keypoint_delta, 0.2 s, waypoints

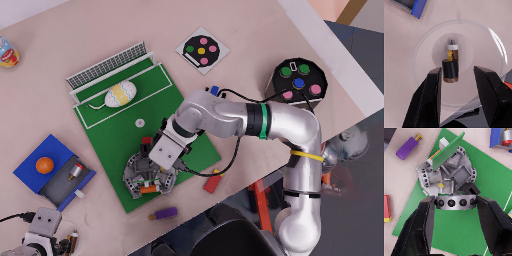R -62 731 191, -42 87 -25, -81 -24 53, 41. L -303 814 2, 6 96 26, 98 -1 -19, 32. Camera 915, 0 95 32, 100 0 0

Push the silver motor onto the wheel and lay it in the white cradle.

R500500500466490522534510478 L493473531506498504507500507
